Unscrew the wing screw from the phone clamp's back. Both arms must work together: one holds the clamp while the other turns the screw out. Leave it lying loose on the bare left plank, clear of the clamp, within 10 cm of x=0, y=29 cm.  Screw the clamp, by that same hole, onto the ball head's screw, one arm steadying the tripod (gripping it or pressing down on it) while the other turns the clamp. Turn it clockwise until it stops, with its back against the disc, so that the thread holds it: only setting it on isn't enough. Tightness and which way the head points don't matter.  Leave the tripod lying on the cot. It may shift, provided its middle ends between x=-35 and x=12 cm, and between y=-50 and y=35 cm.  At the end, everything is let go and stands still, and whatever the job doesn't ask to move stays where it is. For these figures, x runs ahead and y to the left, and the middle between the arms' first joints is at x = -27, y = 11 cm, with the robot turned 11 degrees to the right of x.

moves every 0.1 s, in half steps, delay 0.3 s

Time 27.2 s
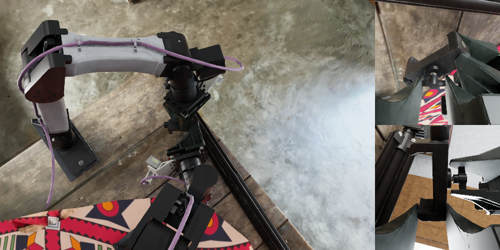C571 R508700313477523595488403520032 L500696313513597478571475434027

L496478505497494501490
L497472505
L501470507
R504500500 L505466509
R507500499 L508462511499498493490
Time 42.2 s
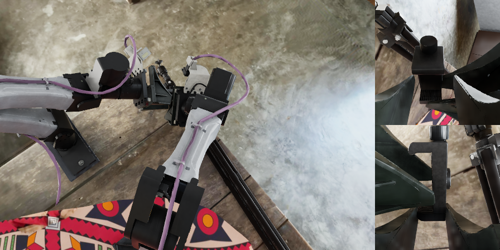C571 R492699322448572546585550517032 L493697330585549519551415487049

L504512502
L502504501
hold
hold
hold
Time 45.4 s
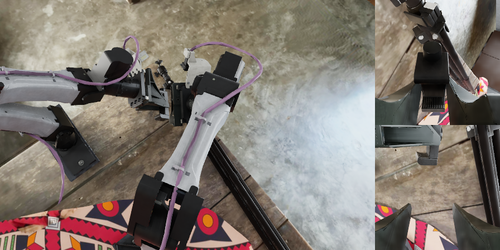C571 R499687315455584530589540523051 L486705333575565511565424499030

R571522497483468452500 L472424531484544497490
R567534495481468453500 L471424537487544496490
R561540494479468452500 L471428541488542497490
R553548492478470454500 L467436544491540496490
R548548492478470454500 L464442547492538498490
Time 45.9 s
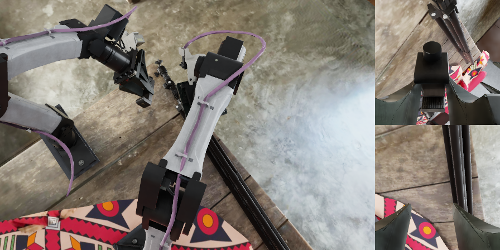C571 R510687315473595514591520536051 L476695337564574480577436507030

R538560496484478465500 L459462542491536500490
R530570497487486476500 L460480541494532499490
R521566488487494485500 L466492533498526499490
R514546485489496490500 L483508521504518497490
R511526487493496492500 L497518510506512496490
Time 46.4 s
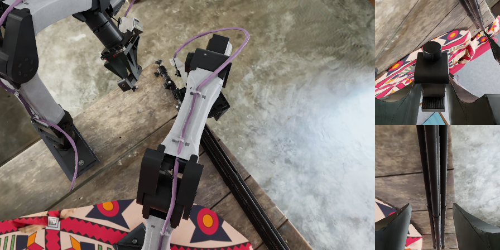C571 R516696316494600503587504550051 L467685342550572452583444503030

R508516488495496493500 L505520504504508497490
R508514488495496493500 L505520498
R508512488494498495500 L504518491
R507512490495498493500 L504516487495504502490
R506510492495498496500 L505514485493504501490
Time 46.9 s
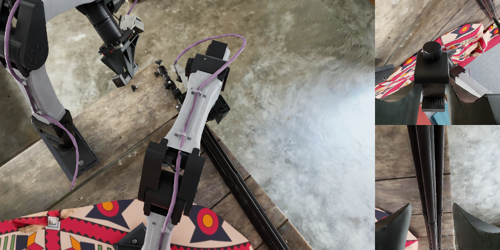C571 R518701315497600500586503551051 L464688346545572448583445495030

R503508495 L506516487493502501490
R501504498 L506516487493502501490
L505510489
L505504489
L504500491
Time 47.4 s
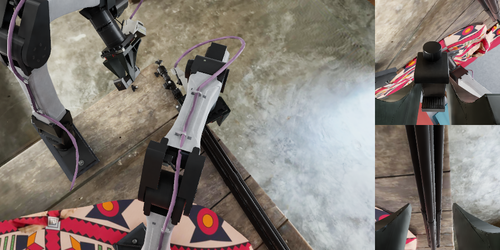C571 R518703314499600498586502552051 L464692345544572447583445494030

L504498491
L505498494
L505498494
L505498494
L504498495
L502496496
L502496496
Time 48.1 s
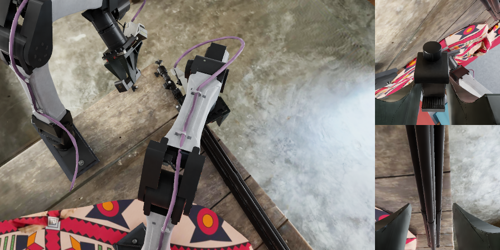C571 R518703314499600498586502552051 L464693344543572445584445493030

L501496498
hold
hold
hold
hold
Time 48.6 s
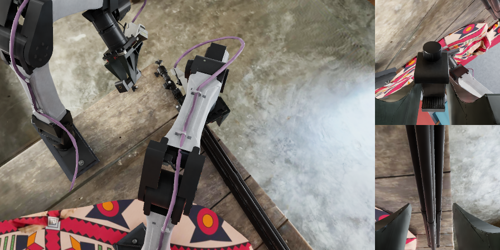C571 R518703314499600498586502552051 L465693343543571445583445494030

R497516496
R492534494
R491526491
R493522492498500499500
R496522498
R495524496
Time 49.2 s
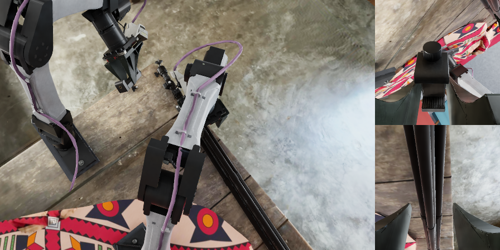C571 R518707314499600498585502552051 L465693343543571444583445494030

R495514496
R497512496
R498512499
R499516497
R499518497
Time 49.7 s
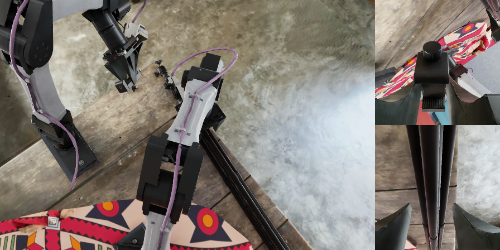C571 R517712313499600498585502553051 L465693343543571444583445494030

R499518497
R499516497
R499508497
hold
hold
